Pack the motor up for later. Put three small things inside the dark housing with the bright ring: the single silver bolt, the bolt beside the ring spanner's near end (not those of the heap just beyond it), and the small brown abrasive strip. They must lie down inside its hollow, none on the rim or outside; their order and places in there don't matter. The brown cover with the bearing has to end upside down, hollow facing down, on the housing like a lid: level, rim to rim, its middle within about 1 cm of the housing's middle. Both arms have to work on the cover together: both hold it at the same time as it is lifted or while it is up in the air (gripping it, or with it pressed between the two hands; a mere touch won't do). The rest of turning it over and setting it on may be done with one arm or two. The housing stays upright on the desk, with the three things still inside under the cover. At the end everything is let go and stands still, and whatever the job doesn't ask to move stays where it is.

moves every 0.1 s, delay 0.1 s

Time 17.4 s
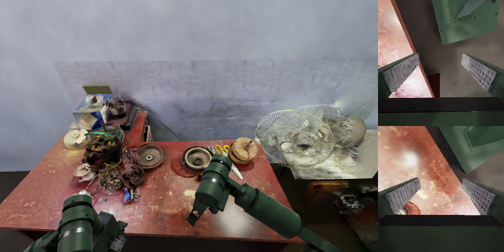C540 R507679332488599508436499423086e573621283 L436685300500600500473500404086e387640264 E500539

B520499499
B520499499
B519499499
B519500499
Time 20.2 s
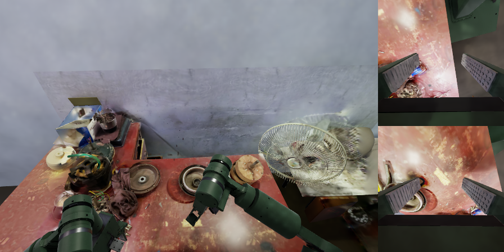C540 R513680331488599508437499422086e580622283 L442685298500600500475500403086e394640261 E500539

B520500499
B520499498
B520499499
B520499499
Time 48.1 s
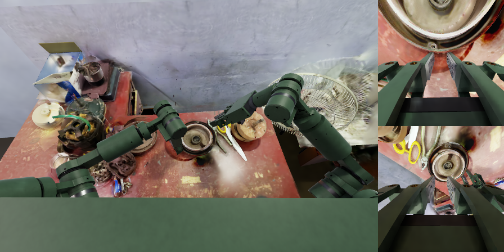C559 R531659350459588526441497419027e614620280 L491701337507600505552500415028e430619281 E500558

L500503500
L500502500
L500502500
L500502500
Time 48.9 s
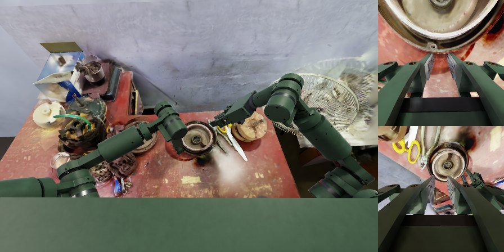C559 R531659350459588526441497419027e614620280 L492703337508600505552500415029e431619281 E500558

L500500500
L501499500
L501498501
hold
hold
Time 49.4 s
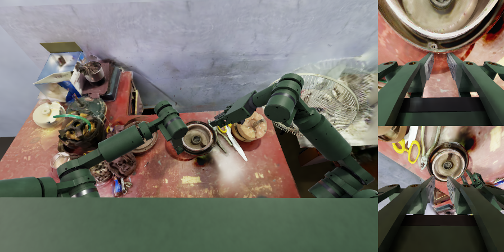C559 R531659350459588526441497419027e614620280 L492702337507600505552500415029e431618281 E500558

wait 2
L500500499500500500495
L501500499500500500495
L501501499500500500494
L500500500500500500494
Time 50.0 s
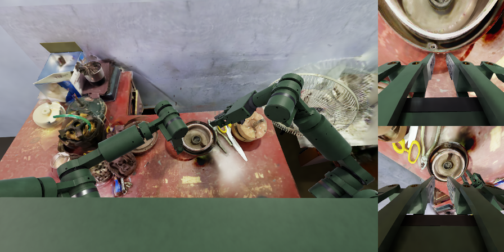C559 R531659350459588526441497419027e614620280 L492702337507600505552500415024e431618281 E500558

L500500500500500500495
L500500500500500500494
hold
hold
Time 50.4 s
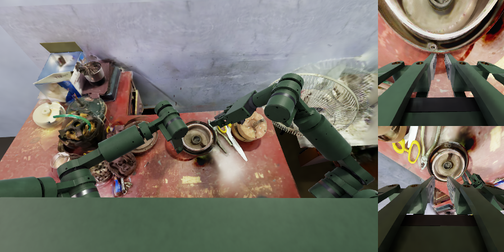C559 R531659350459588526441497419027e614620280 L492702337508600505552500415016e431618281 E500558

hold
hold
L498500499500500500495
L496500498500500500495
L494500496
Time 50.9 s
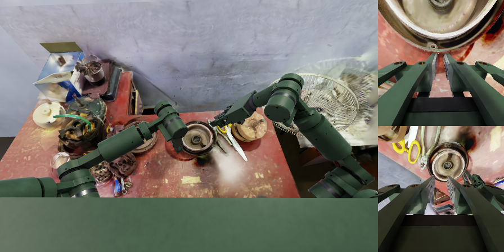C559 R531659350459588526441497419027e614620280 L492702336508600505552500415012e430619280 E500558

L493500495499498500500
L491500494498486500500
L490500493498475501500
L491501492498473502500
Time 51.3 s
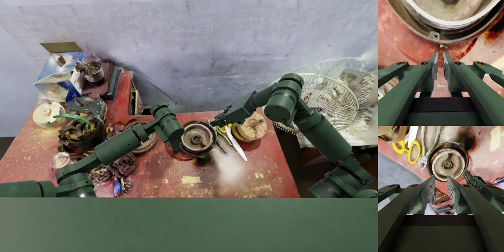C559 R531659350459588526441497419027e614620280 L488702334506600504565499424010e429621278 E500558

L491501492498473502500
L493501494498480501500
L496501495499486501500
L498500498500492500514
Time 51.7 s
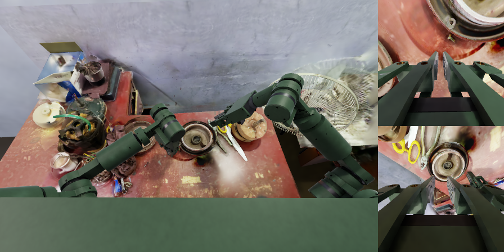C559 R531659350459588526441497419027e614620280 L484702332502600503587500451010e431623274 E500558

L500500499500498500514
L500500500500500500511
hold
hold
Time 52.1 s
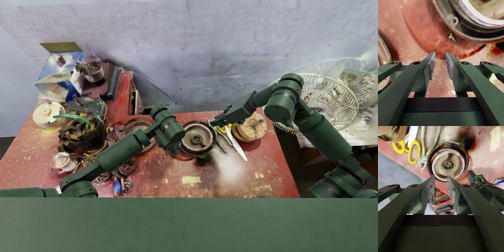C559 R531659350459588526441497419027e614620280 L484702331502600503589500455022e432623273 E500558

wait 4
L500496500
L500492500
L500492501500512501500e493496510
L501492501500523501500e490494515
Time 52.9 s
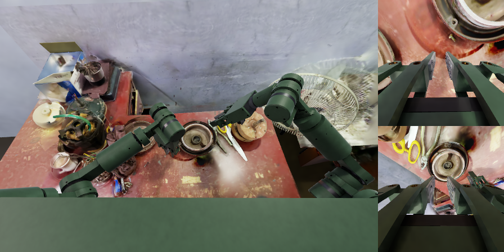C559 R531659350459588526441497419027e614620280 L484700331502600503587500451022e431623274 E500558

L499495503500534501500
L500499503500542502500
L499500504500543502500
L499499504500544501500
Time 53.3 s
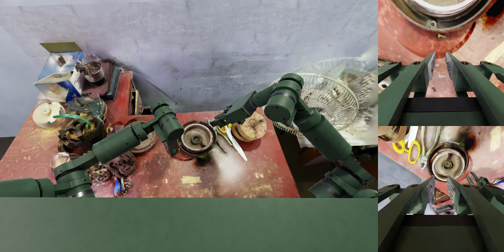C559 R531659350459588526441497419027e614620280 L485699332502600501548501412022e427620281 E500558

L499499504500544501500e497495507
L499500503500543501500e501496504
L501500502500543501500
L500500503500544501500
